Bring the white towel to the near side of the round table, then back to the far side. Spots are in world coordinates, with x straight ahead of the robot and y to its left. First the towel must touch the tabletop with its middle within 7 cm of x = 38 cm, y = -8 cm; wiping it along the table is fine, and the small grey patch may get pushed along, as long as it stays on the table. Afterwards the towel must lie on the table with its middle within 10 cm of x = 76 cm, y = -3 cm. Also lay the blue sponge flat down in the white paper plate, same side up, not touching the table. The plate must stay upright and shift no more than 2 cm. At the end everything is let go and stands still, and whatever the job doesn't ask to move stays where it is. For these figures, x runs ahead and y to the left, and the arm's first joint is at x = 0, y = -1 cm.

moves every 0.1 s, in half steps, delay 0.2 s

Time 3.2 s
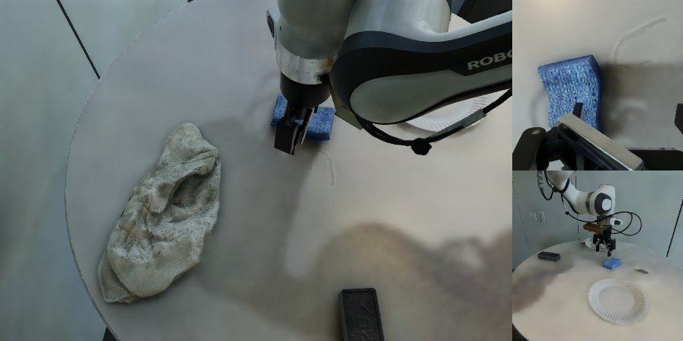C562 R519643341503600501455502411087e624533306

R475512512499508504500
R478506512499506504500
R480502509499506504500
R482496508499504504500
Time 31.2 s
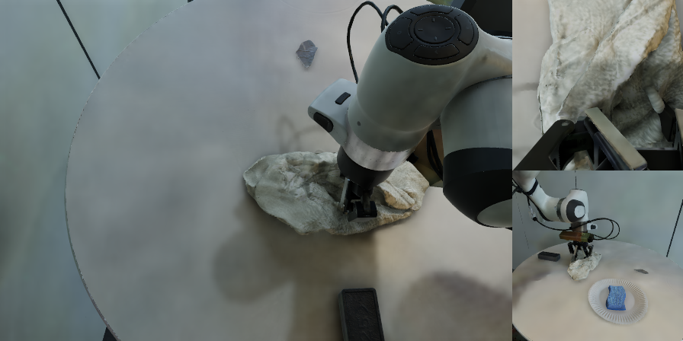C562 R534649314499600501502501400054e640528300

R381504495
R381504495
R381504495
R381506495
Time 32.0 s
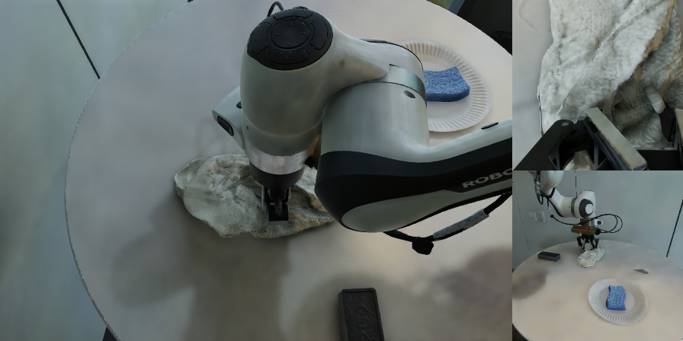C562 R504649312500600501503501400054e615538299

R378504495
R384506495
R395506494
R408506495499506501500
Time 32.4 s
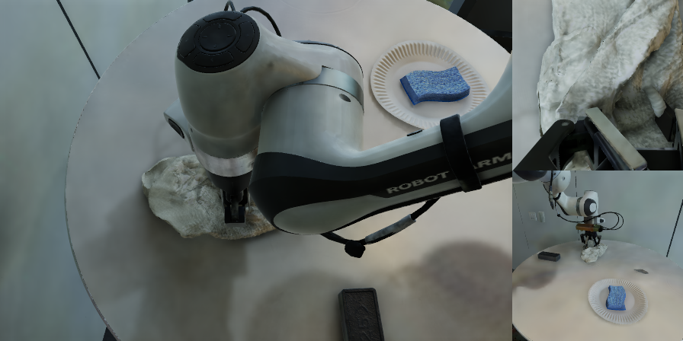C562 R490649311500600501503501400054e604545299

R431504498499506501500
R442504497499506501500
R449504498497508500500
R453504497497508500500
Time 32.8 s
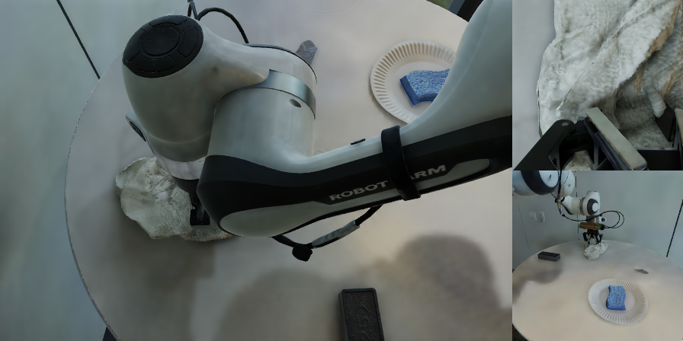C562 R481649311500600501504501400054e597552299

R456504497497508500500
R460504498497508500500
R462504497497508500500
R463504498499508501500
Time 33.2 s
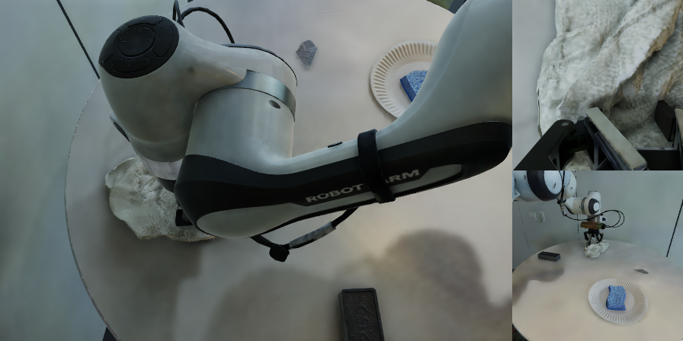C562 R476649311501600501504501400054e593556299

R465504497499508501500
R472504498499506501500
R477504498497506500500
R482504499497506500500
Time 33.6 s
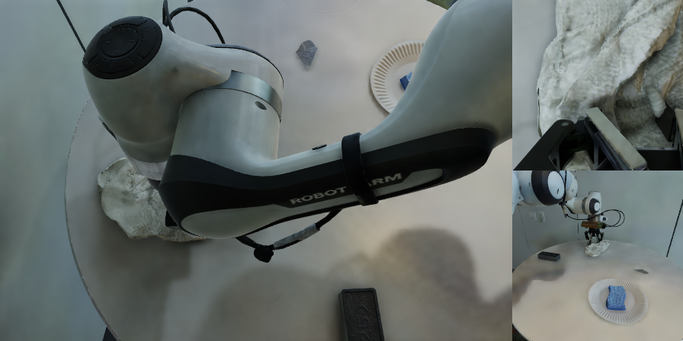C562 R474649311500600501504501400054e591559299

R484504499497506500500
R487504499499506501500
R487504499499506501500
R490504499499506501500
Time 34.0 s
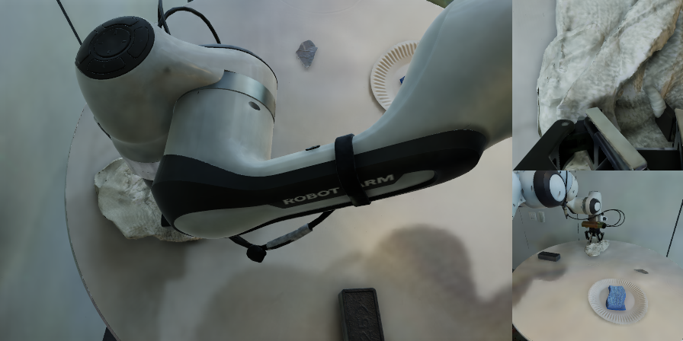C562 R473649311501600501504501400054e590561299

R493504499
R496502499
hold
hold
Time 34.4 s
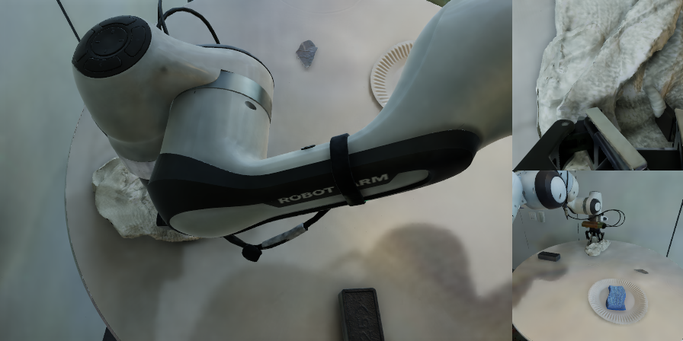C562 R471649311500600500501500400054e589562299

hold
hold
hold
R501502499500500500533
R501502499500500500533
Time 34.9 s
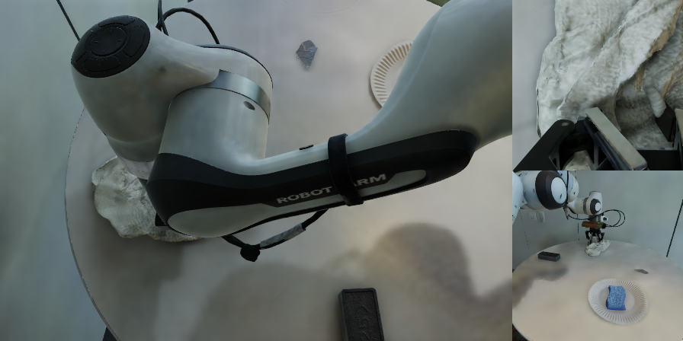C562 R471650311500600500501500400054e589562299

R501500499500500500531
R501498501500500500522
R502494504500500500513
R500492503
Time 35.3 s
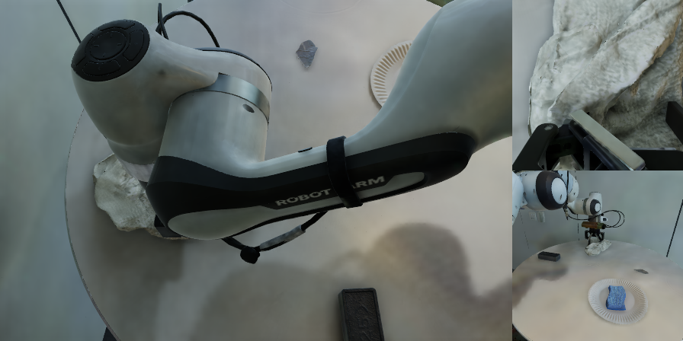C562 R471651310501600500501500400083e589562299

R500492503
R501492501
R500492500
R503494500
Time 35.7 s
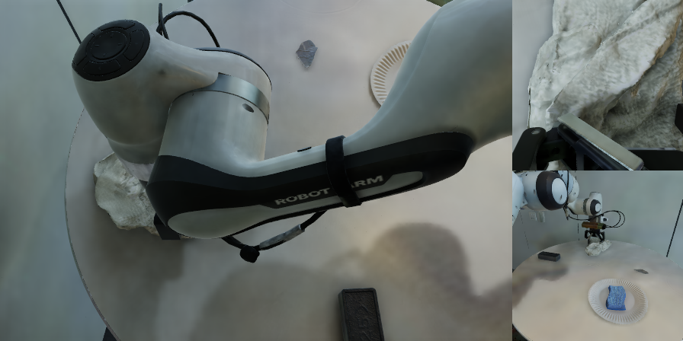C562 R471651310500600500501500400087e589562300

R503494500
R503496500
R503496500
R506474500
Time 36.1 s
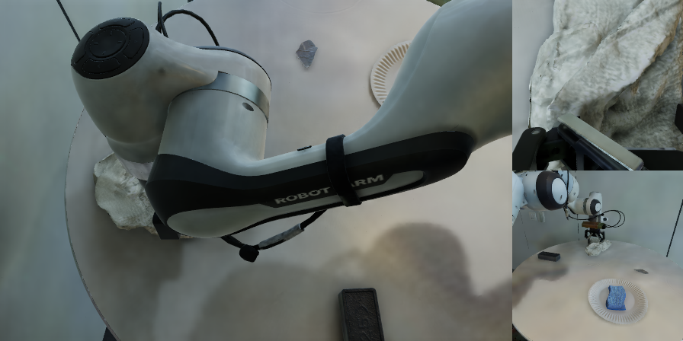C562 R471650310500600500501500400087e589562300

R504452501
R508418500
R514394500
R528384499
R538382500
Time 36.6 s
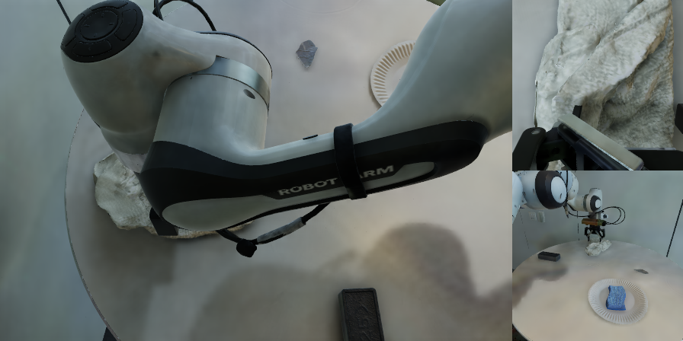C562 R471643310500600500501500400087e590561300

R544400500
R544416500
R534452502
R526484502
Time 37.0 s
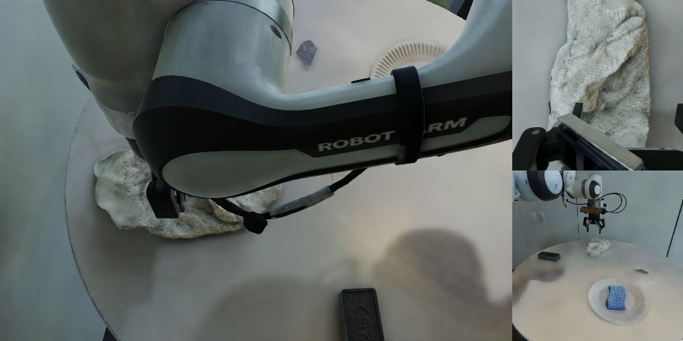C562 R475625310500600499501499400087e594555300

R517506502
R513514501
R511514503
R509510503
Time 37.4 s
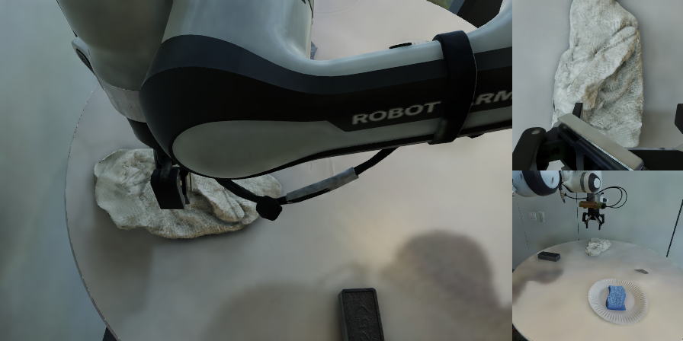C562 R477620310500600499501499400087e597552300

R506506503
R503502503
hold
R497498503
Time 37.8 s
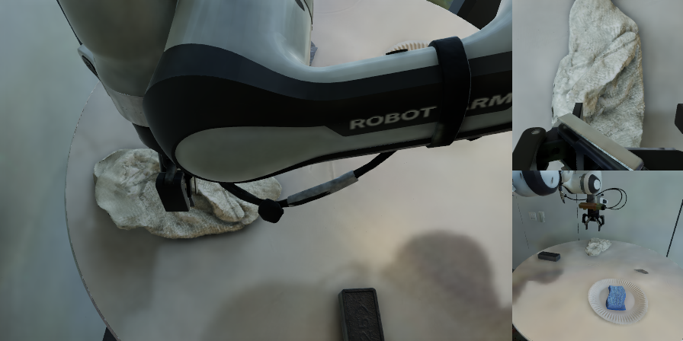C562 R479622310502600499501499400087e597551299

R496498502
hold
hold
hold
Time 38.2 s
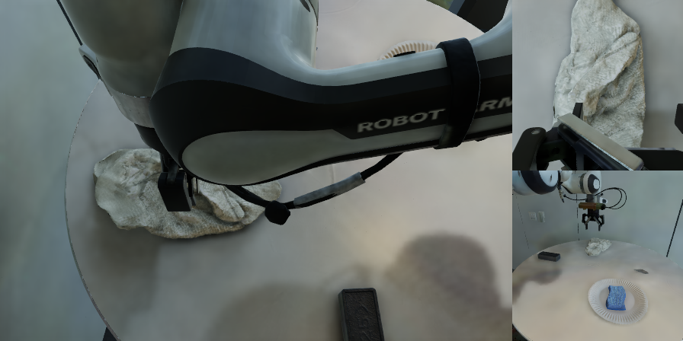C562 R479621310500600500501500400087e598551299

hold
hold
hold
hold
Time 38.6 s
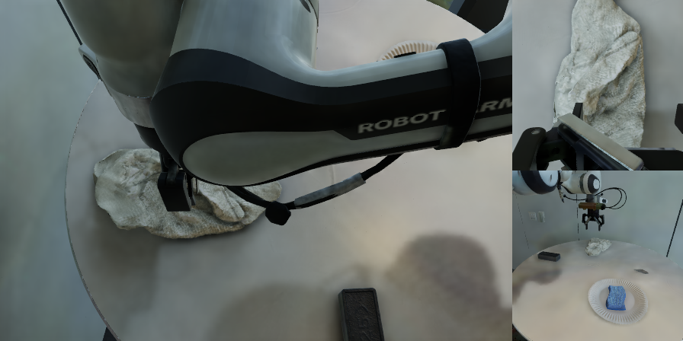C562 R479621310500600500501500400087e598551299

hold
hold
hold
hold
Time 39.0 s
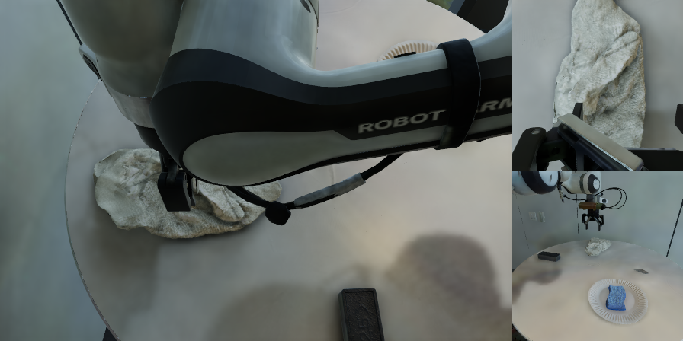C562 R479621310500600500501500400087e598551299

hold
hold
hold
hold
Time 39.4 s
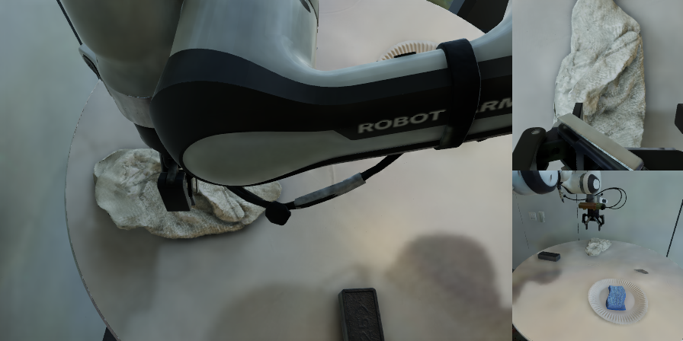C562 R479621310500600500501500400087e598551299

done
